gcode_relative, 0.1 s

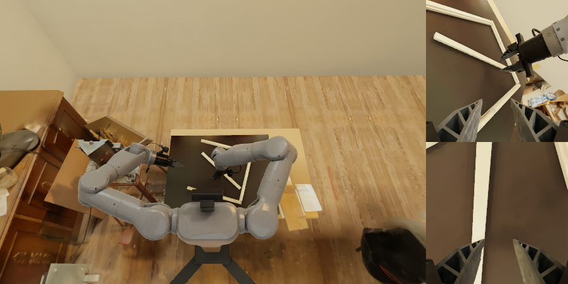R 324 -66 111, -1 1 -100, -76 65 1, 32. L 336 162 215, -6 -86 -51, -52 -41 75, 33. Camera -155 -25 1392, 48 1 -88, 0 -100 -1

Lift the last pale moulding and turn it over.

T1 G91 G1 X0.1 Y-0.3 Z-0.2 A0.2 B0.2 C-0.3 S32.9
T2 G91 G1 X0.0 Y0.0 Z0.0 A0.0 B0.0 C0.0 S33.5
